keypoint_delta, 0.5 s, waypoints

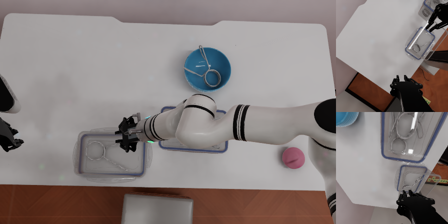R -110 740 121, -55 84 3, 10 10 -99, 16. L -373 702 112, 0 100 0, 57 0 -82, 25. Camera 846, 3 97 25, 100 -3 0

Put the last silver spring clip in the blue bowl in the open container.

R642495601534503556513510549 L500500500503500496498500504
